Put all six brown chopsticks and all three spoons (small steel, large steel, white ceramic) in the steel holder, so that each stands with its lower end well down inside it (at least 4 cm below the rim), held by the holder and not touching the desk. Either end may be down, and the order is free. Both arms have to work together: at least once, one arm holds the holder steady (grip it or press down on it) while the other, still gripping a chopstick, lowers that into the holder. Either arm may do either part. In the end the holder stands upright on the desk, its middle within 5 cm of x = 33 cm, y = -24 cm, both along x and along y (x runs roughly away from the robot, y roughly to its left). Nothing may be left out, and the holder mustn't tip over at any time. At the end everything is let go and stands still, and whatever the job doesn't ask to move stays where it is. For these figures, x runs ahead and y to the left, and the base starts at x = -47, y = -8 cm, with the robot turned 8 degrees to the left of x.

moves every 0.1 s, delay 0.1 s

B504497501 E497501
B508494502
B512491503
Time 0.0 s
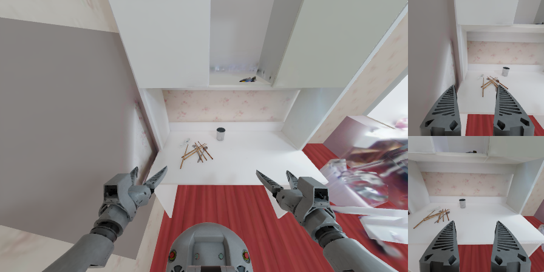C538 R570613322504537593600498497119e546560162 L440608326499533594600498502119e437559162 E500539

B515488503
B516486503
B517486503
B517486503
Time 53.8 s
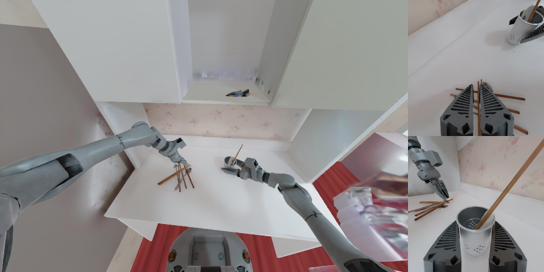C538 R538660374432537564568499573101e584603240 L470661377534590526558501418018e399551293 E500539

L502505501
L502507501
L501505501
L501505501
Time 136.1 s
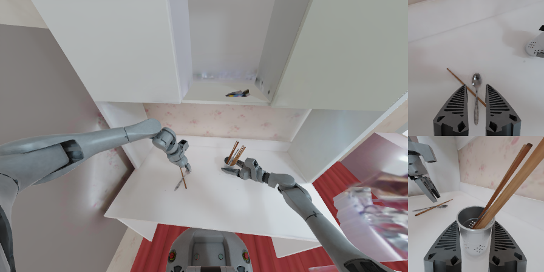C538 R538660374432537564568499573100e584603240 L472661366510597523590501456056e404542301 E500539

L506516506
L502510505
L500509503
L500510504
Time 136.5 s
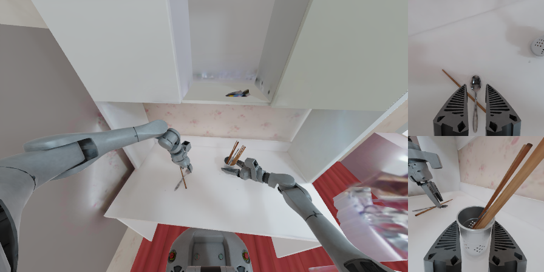C538 R538660374432537564568499573100e584603240 L473665367510597521590501456056e408543304 E500539

L500510503e506502505
L501506503
L500502506
L500503507
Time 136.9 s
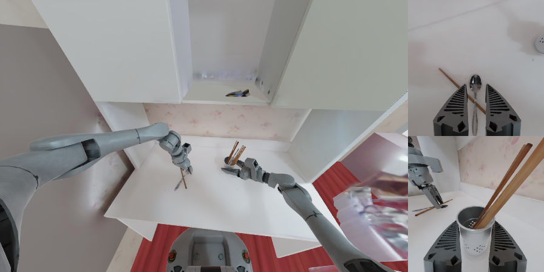C538 R538660374432537564568499573100e584603240 L473669366509597520590501456056e410544305 E500539

L500505505
L500504504
L500504503
L500505503
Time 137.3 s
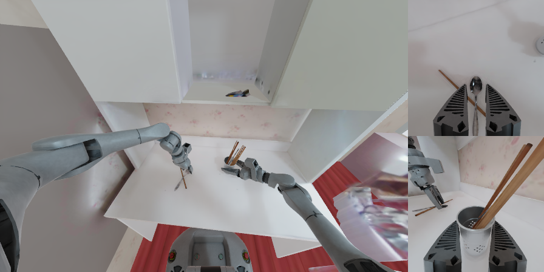C538 R538660374432537564568499573100e584603240 L474670368510597521590501456056e410544305 E500539

L500504503
L500502503
L500501503
L499501502
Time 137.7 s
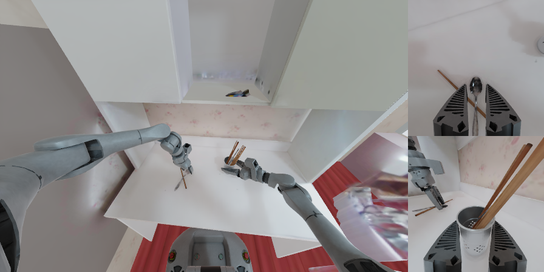C538 R538660374432537564568499573100e584603240 L474671368510597521590501456056e411545306 E500539

L499501502
hold
hold
hold
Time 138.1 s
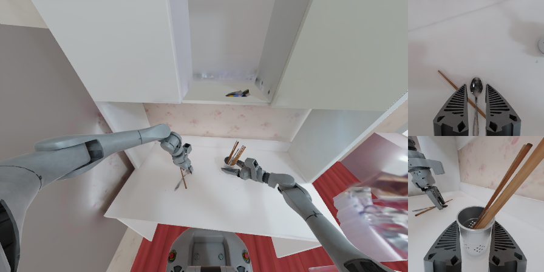C538 R538660374432537564568499573100e584603240 L474671368509597522590501456056e411545306 E500539

hold
L500501500499500501500
hold
L501501500
L500502500
L500502499
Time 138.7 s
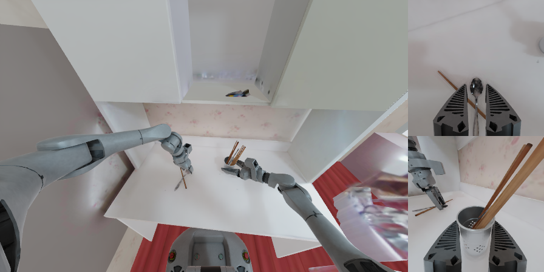C538 R538660374432537564568499573100e584603240 L474671369509597521590501456056e412545306 E500539

L500502499
L500502500
L500503500
L500503500
L500503500
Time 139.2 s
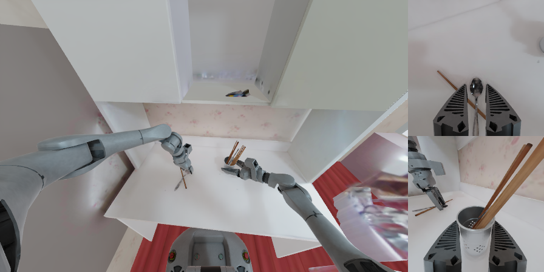C538 R538660374432537564568499573100e584603240 L474672368509597521590501456056e412545306 E500539

L500503500
L500500500
hold
L500500499
L500499499
hold
L500499499
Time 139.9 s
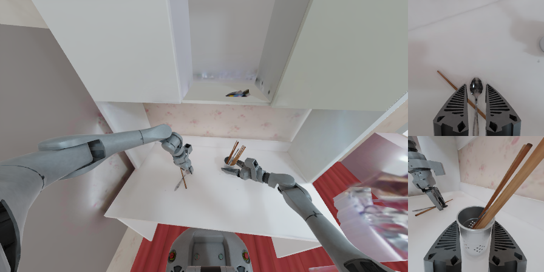C538 R538660374432537564568499573100e584603240 L474672368509597521590502456056e412545306 E500539

L500498499
L500498499500500499493
L501499500500500499493
L500499501500499500486
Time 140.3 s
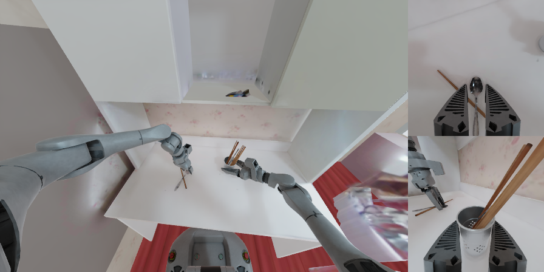C538 R538660374432537564568499573100e584603240 L474671368509597521590501456051e411545306 E500539

L500499502500499500486
L501500501499500500486
L502500500499500500486
L501500499500500500493
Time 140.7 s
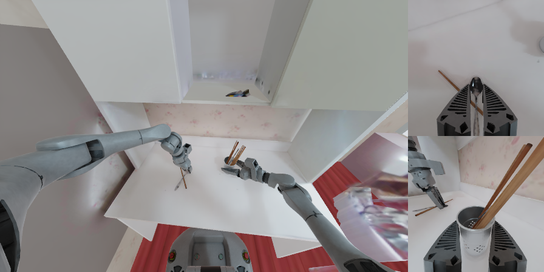C538 R538660374432537564568499573100e584603240 L474671368509597521590502456036e411545306 E500539

L501500499500500500486
L500500499500500500493
L500501500500500500493
L500495500500500500493
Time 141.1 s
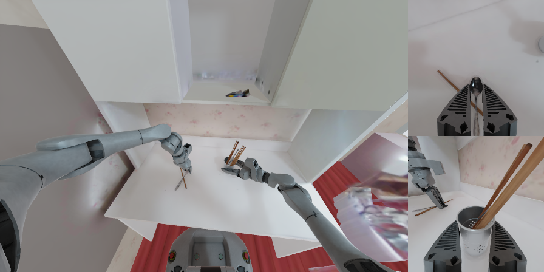C538 R538660374432537564568499573100e584603240 L474671368509597521590502456036e411545306 E500539

L501488500
L503476501
L504468502
L506471503
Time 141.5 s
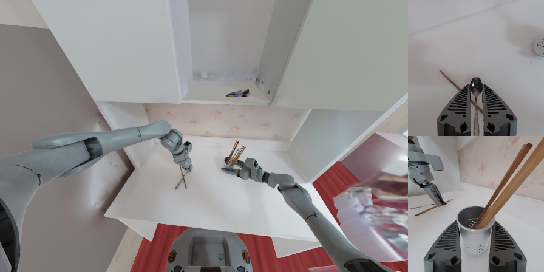C538 R538660374432537564568499573100e584603240 L475665368509597521590501456036e410543306 E500539

L507477503
L504487502
L502495502
hold
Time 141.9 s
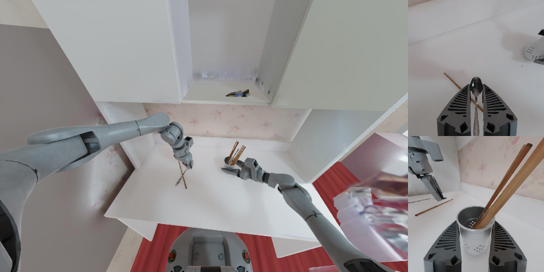C538 R538660374432537564568499573100e584603240 L477658368509597521590501456036e410539306 E500539

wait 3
L508493501503501498504
L515487501505503495500
L519482502508503493500
L522480503511504492500
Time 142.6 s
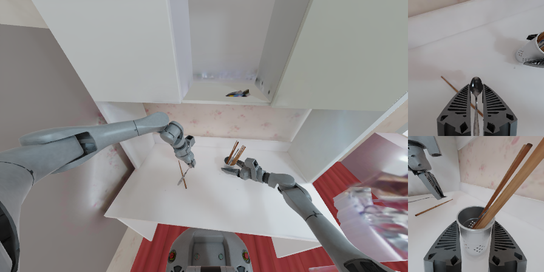C538 R538660374432537564568499573100e584603240 L482653368514596525588499453036e407539304 E500539

L524479503511504491500
L524479502510504491500
L524478503511504491500
L525478502511504490500
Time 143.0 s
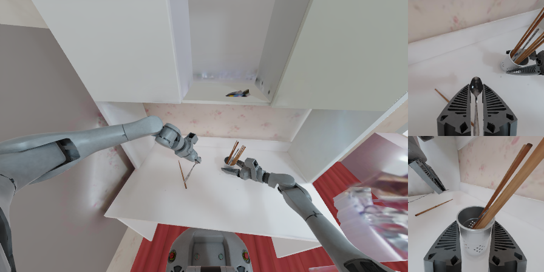C538 R538660374432537564568499573100e584603240 L493643369528588538585496447036e400540298 E500539

L525479501511504490500
L525479502511505491500
L525478501511505491500
L525477502511504491500
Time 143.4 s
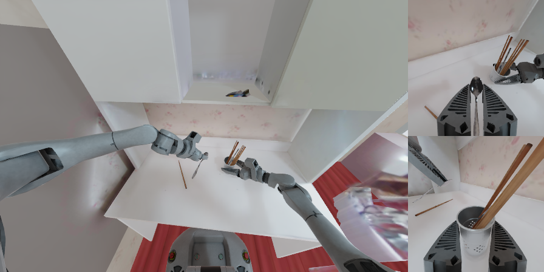C538 R538660374432537564568499573100e584603240 L504634370543576549580493440036e395541292 E500539

L526477502510504491500
L527477502510505490500
L526477502511505490500e496514489
L526477502511504491500e498516490
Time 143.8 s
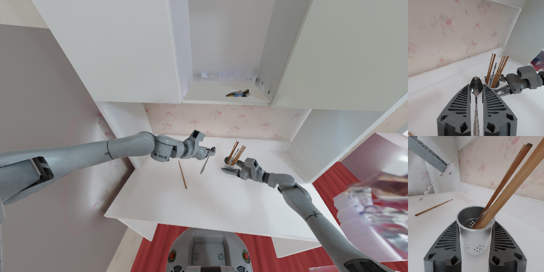C538 R538660374432537564568499573100e584603240 L515623371556561556575493434036e393544289 E500539

L527481498510504491500
L529479498510505490500
L529477500510505490500
L528478500510505490500
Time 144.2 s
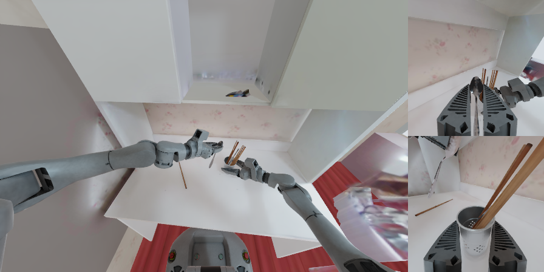C538 R538660374432537564568499573100e584603240 L526613372566544561570494428036e393550286 E500539

L528478500511505490500
L528478500511505490500
L530480500511506490500
L532482501512506490500
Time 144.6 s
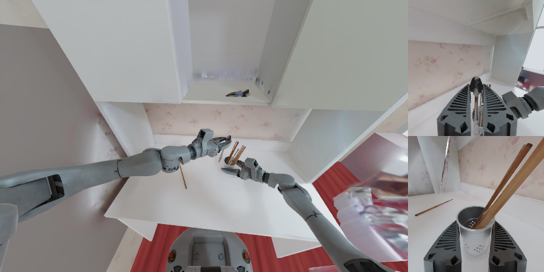C538 R538660374432537564568499573100e584603240 L539602372577522561563497422036e398558287 E500539

L529499501510505491500e522533501
L525513500507504493500e525536500
L515529499503502496500
L507534499
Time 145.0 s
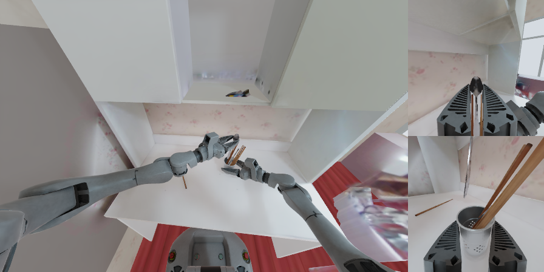C538 R538660374432537564568499573100e584603240 L547603373581508558558500419036e405568287 E500539

L503536498
L502534497
L502520497
L501518497
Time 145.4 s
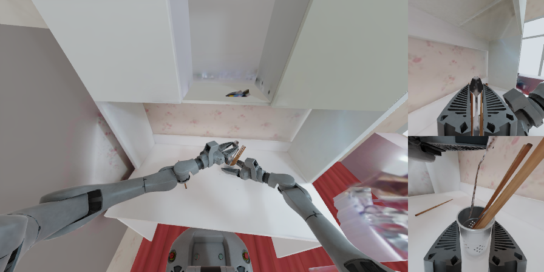C538 R538660374432537564568499573100e584603240 L548616374581507558559499419036e410574287 E500539

L501520497
L501517496
L501513496e505509494
L501513496e505510494
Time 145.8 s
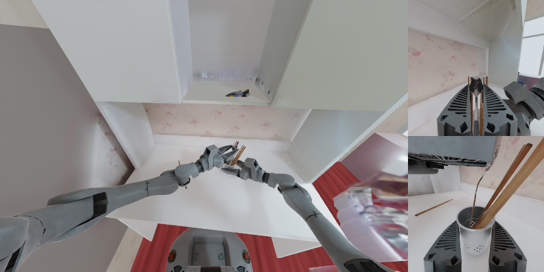C538 R538660374432537564568499573100e584603240 L548622374581507558559499419036e413577286 E500539

L501515496
L501509497
L501506498
L501506497
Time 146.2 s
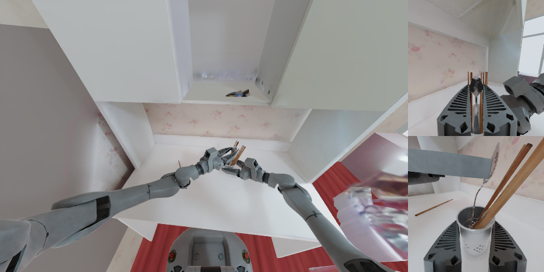C538 R538660374432537564568499573100e584603240 L548626374581507558559499419036e415580285 E500539

L501507497
L501507497
L501507496
L501508496
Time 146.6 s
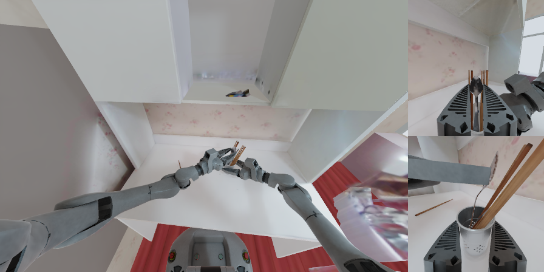C538 R538660374432537564568499573100e584603240 L547628374581507559559499419036e416580285 E500539

L502506496
L502503496500501501518
L502502496501501500518
L501502496501501500511
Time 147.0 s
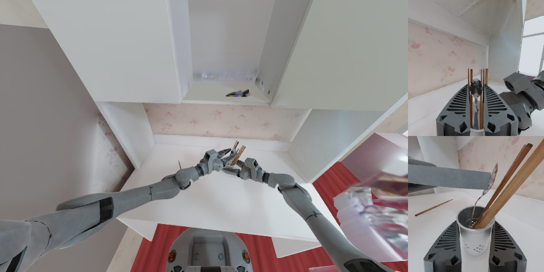C538 R538660374432537563568499573100e584603240 L547629374581507558559499419046e416581285 E500539

L501502496
L502502496
L501502497
L500501498
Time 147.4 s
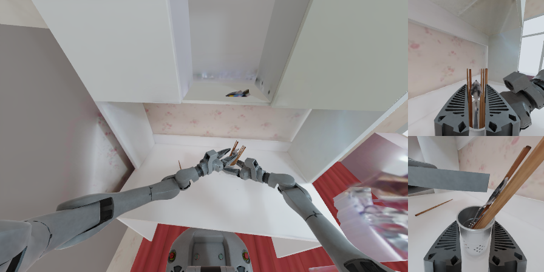C538 R538660374432537563568499573100e584603240 L548629373581507558558500419052e416581284 E500539

L500501500
hold
hold
hold
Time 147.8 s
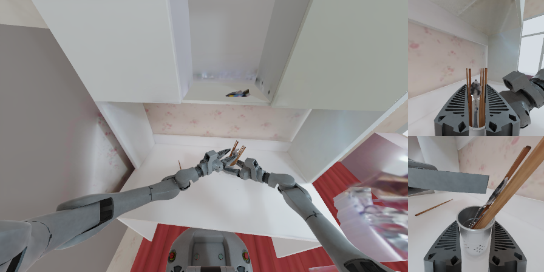C538 R538660374432537564568499573100e584603240 L548630373581507558558500419052e416581284 E500539

hold
L495500496
L489499492
L479499486
L473499483
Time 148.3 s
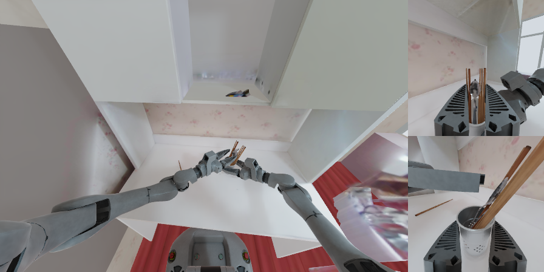C538 R538660374432537564568499573100e584603240 L545629370582507557557500418052e414581283 E500539

L469500482
L468500482
L468500483500500502500
L467500483500501503500
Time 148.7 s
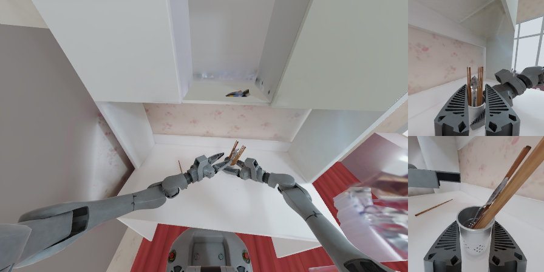C538 R538660374432537564568499573100e584603240 L534629362582507557557500418052e404577277 E500539

L467502485502504506500
L467504487503507509500e476476489
L471505494504510512500e480475495
L476510497503511514500
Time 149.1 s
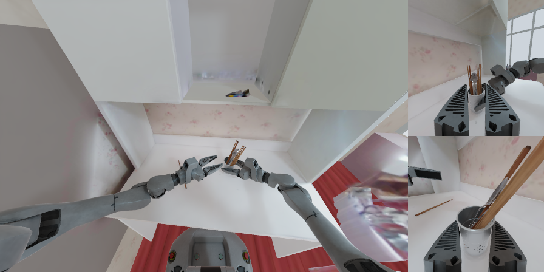C538 R538660374432537563568499573100e584603240 L523629356585513550550508414052e396569273 E500539

L479509501504511515500
L480506503505511515500
L480505504505512515495
L480505505505512514495
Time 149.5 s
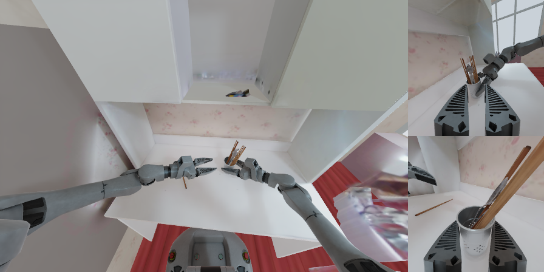C538 R538660374432537563568499573100e584603240 L515634353589529536531521407051e391560275 E500539

L479505506505511514495
L479506505505511514500
L480505506505511514500
L480505506505511514500
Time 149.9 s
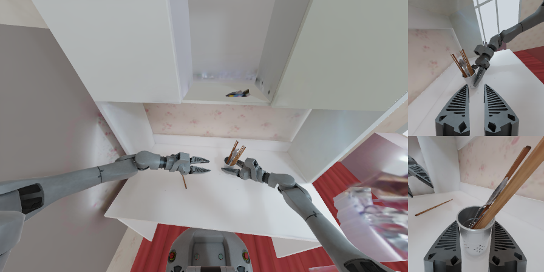C538 R538660374432537563568499573100e584603240 L508637352587544522508531405045e390553278 E500539

L481504506505511514500
L481504505505511514500
L482504505505511514495
L483505504504511514495
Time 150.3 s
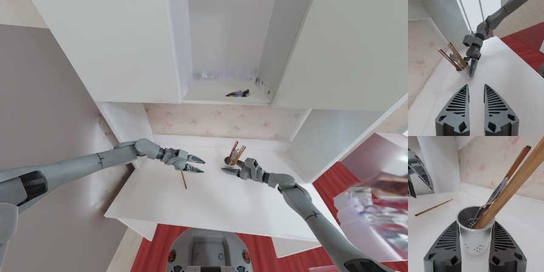C538 R538660374432537563568499573100e584603240 L500641352579560511485536408044e391549282 E500539

L484505503504512514500e505498510
L484504504505512514500e506499510
L485505502504511513500
L484506502504511513500
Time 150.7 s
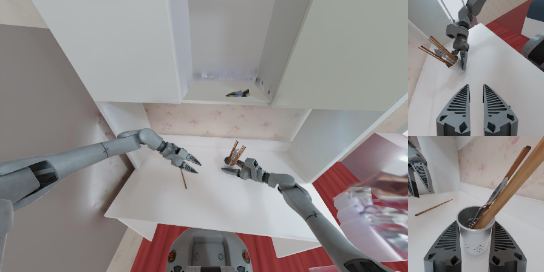C538 R538660374432537563568499573100e584603240 L492644352566575502462536415040e393547286 E500539

L484505503505512513500
L485503503505512513500
L486503502504512513494
L486503502504512513494
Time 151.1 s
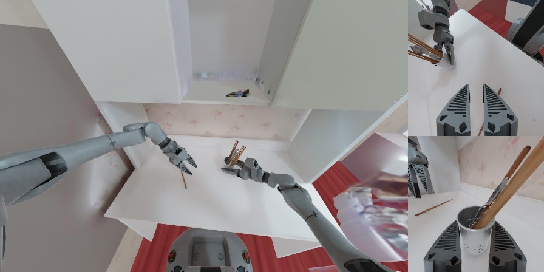C538 R538660374432537563568499573100e584603240 L484648352549587497441531425039e396545291 E500539

L486504502505513513500e509486516
L485504502505513513500e509484516
L485499507506512513500
L487500505505512513500
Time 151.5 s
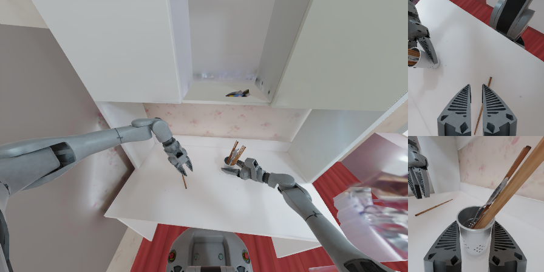C538 R538660374432537563568499573100e584603240 L476651351530595495424521439034e399541297 E500539

L495500501503508507500
L496500501503507506500e507485511
L491502501503507508500e508482512
L493495510504507507500
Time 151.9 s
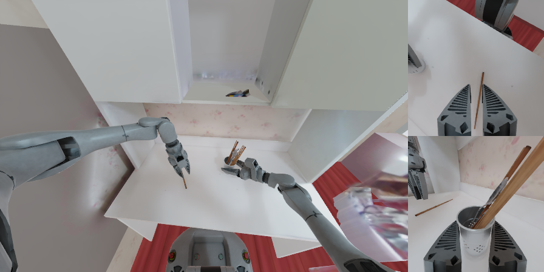C538 R538660374432537563568499573100e584603240 L471654349516599495414512450034e402538301 E500539

L498495508503504503500
L498500502501503503495
L496502500501504504495e507485509
L496501500502504505500e508481510
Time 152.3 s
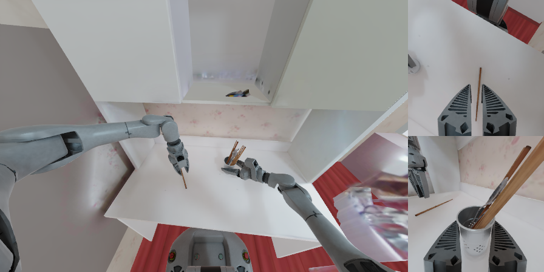C538 R538660374432537563568499573100e584603240 L468654351509600497410507456031e404535303 E500539

L499493509503503503500
L501495506502503503500
L497501502502504504500
L498501501501503502500e507485506
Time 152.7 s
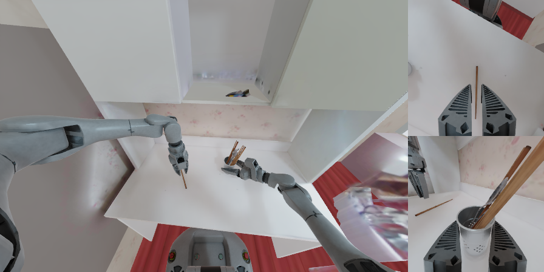C538 R538660374432537563568499573100e584603240 L467654351503600499408502461029e407530306 E500539

Le505485505
L505492508
L504495504
L504498501
